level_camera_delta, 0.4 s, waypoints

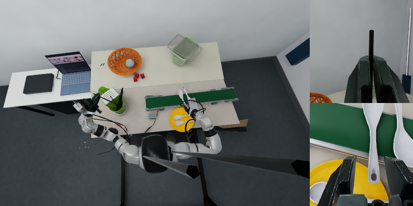R 217 869 254, -25 72 64, 94 1 35, 31. L -308 614 239, 56 -46 69, 74 -10 -67, 4. Camera 987, -1 95 30, 100 1 0

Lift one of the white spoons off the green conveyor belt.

R506500500500502499501 L497501498500499500496
